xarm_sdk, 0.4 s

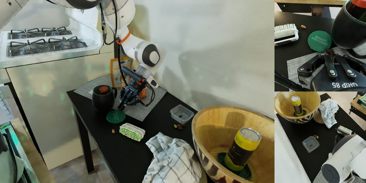R 488 42 16, -70 6 -71, 6 100 2, 13. Camera 95 -437 502, 61 58 -54, 71 -70 5
arm.set_servo_cartesian([488.3, 41.9, 16.4, 178.0, -44.9, 178.2])
arm.set_gripper_position(125)

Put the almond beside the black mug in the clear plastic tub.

arm.set_servo_cartesian([494.5, 44.2, 23.2, 177.9, -45.0, 178.0])
arm.set_gripper_position(0)
